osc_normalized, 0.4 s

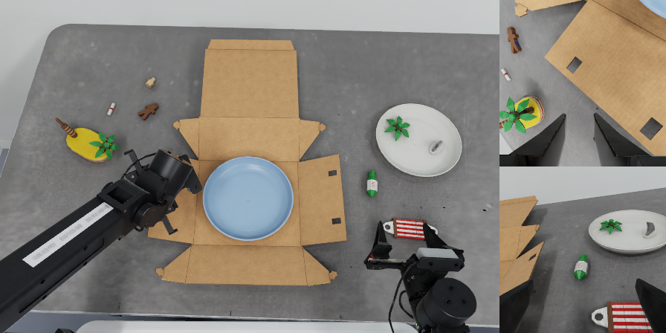R 238 -297 106, 97 3 -26, -1 -99 -14, 88. L 328 191 101, 54 20 -81, -71 -40 -58, 23. Camera -1 -2 848, 45 0 -89, 0 -100 0

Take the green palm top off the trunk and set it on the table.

[0.000, 0.000, 0.000, 0.000, 0.000, 0.000, -1.00, 0.288, 0.441, 0.068, -0.042, -0.162, 0.485, 0.45]
